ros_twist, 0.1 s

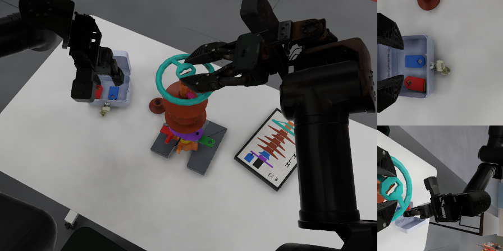R 524 -3 362, -26 82 -51, 95 30 0, 38. L 554 276 79, 16 8 -98, -43 90 0, 44. Camera 157 -213 954, 40 22 -89, 49 -87 0

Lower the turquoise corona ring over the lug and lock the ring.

right_twist: {linear: {x: -0.002, y: 0.003, z: -0.029}, angular: {x: 0.00, y: 0.00, z: 0.00}}
right_gripper: {position: 0.025}
left_twist: {linear: {x: 0.000, y: 0.000, z: 0.000}, angular: {x: 0.00, y: 0.00, z: 0.00}}
left_gripper: {position: 0.045}
